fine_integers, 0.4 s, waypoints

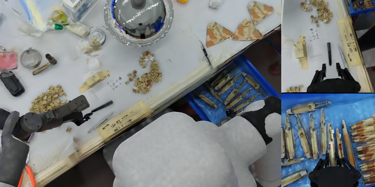R -27 -432 -251, -2 -60 -80, -100 3 1, 16. L 322 121 75, -7 -62 -78, -99 12 0, 29. Camera 107 29 1121, 15 -10 -98, -55 -83 0
-2657,-43212,-25098,18137,-18734,6029,1629,32205,12148,7454,17108,-19200,5983,2899

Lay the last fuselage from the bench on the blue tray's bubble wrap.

-2714,-42935,-26898,18146,-18703,6035,0,32231,12226,7385,17037,-19277,6001,2948
